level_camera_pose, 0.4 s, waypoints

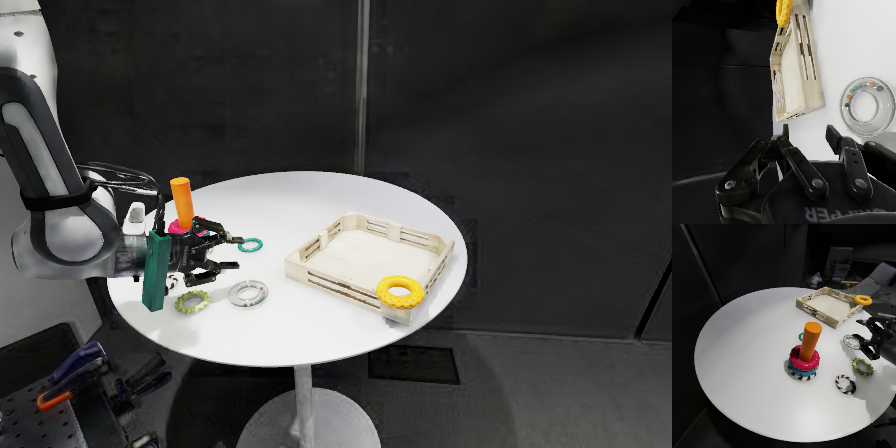R -200 424 645, 83 30 46, -25 95 -16, 53. Camera 520, 0 48 88, 100 0 0
R450606411583530546475595484053

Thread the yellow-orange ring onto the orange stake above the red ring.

R487607391590525536477597490053
